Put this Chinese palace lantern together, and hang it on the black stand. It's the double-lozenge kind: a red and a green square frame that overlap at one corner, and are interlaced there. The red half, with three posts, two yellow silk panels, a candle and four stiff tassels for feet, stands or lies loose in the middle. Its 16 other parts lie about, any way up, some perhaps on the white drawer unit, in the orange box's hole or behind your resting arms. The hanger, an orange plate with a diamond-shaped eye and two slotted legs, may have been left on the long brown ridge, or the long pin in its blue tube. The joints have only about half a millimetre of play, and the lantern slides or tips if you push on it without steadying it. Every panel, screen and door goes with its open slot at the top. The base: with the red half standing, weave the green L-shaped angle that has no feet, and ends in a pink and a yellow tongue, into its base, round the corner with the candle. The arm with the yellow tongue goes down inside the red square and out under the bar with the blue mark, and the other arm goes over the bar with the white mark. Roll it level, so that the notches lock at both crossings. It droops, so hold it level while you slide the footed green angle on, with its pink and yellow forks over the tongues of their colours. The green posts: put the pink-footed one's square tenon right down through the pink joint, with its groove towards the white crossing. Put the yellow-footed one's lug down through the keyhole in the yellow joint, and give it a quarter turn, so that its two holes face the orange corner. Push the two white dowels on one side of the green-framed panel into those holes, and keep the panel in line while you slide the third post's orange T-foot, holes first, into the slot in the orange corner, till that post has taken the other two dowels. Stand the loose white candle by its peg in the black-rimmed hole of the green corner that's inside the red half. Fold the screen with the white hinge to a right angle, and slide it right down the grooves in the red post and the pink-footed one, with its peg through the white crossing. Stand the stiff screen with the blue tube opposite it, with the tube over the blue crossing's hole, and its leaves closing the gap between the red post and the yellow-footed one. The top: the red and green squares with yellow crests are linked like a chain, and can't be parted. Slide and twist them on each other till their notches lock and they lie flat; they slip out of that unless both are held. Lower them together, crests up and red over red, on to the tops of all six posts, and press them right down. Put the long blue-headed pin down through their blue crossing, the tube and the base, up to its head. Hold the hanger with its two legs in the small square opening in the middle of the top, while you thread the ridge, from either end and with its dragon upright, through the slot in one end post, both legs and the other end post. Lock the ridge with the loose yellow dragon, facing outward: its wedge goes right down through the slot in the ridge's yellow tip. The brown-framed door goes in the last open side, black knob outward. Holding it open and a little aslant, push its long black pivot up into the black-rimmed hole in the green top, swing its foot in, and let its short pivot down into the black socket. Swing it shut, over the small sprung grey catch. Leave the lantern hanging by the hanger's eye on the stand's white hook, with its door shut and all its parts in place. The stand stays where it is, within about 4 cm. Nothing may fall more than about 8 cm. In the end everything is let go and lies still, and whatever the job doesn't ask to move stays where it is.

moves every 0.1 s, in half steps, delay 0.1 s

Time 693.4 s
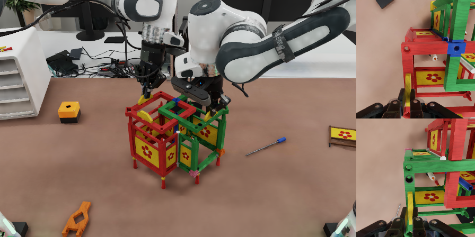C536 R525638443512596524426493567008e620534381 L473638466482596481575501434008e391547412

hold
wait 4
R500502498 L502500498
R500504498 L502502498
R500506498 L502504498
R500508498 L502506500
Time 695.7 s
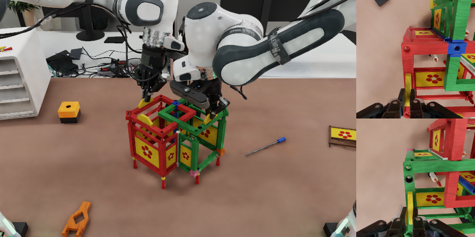C536 R525641443514596523426495567008e618534382 L473641466481596480575501433008e392548413

R502516500 L502510502
R500514500 L500506502
R500512500
R500506500
L502496502
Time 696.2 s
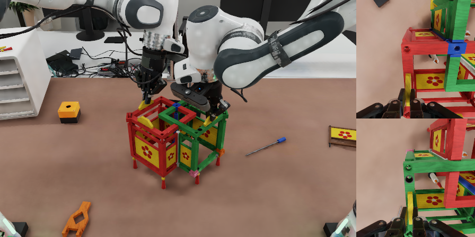C536 R525643443513597522426495567008e618534382 L473643466481596480574501433008e392548413

L502494502
L502492502
R502496502 L502492500
L502494500
L502494500
L502494500
L502496498
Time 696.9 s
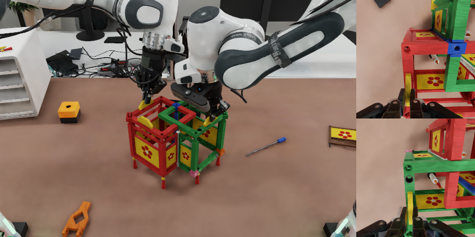C536 R524643443513597523426494567008e618534382 L473643466481596481574501433008e392548413

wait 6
R500502500 L500504500
R500506500 L500506500
R500508500 L500508500498498500492
R500510500 L500510500
R500512500 L500512500
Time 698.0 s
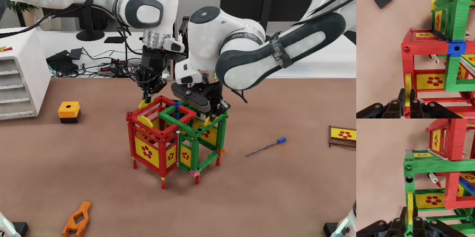C536 R525643443512596523426493567008e618534382 L473642466481597482574502433008e392548413

R500512500 L502514500
R500514500 L502516500
R500514500 L502518500
R500516500 L502518500496500502492
R500516500 L500518500
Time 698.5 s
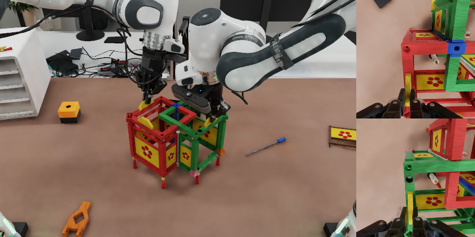C536 R525644443512596523426493567008e618534382 L473643466481597482574502433008e392548413

R500514500 L500518502
R498512502 L500516502
R498510502 L500514502
R498510502 L500514502
R498508502 L500514502
R500508502 L500512502
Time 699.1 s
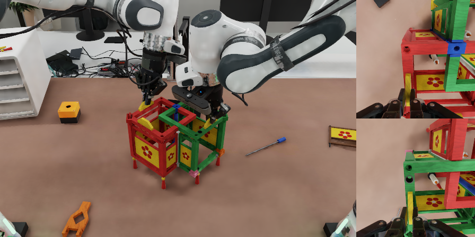C536 R525645442512597523426493567008e618534382 L473644465481596481574502433008e392548413

R500506502 L502510502
L502506502
L500502502
R498496502
R498494502 L500496502
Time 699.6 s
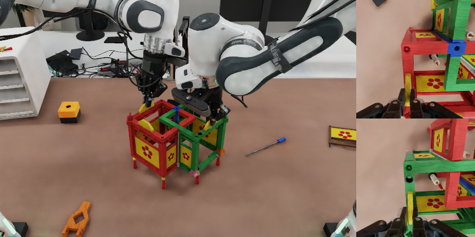C536 R525647442513596523426494567008e617534382 L473646465481596480575501433008e393549414

R498494502 L500494502
R498494502 L500494502
R498494502 L500494502
R498494502 L500496502
R498496500
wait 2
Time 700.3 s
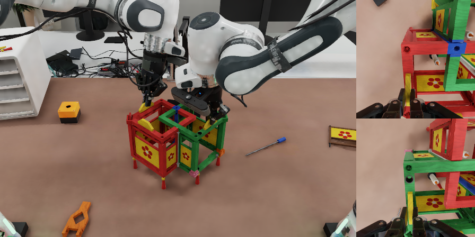C536 R525646443513596523426494567008e617534382 L473646466481596480575501433008e393549414

hold
R500500500 L500502500
R500504500 L500506500
R498506500 L500508500
R498508500 L500510500
R498512500 L500512500
R498514500 L500514500
R498516500 L500516500
R498516500 L500516500
R498516500 L500518500
R498516500 L500518500
R498514500 L500516500
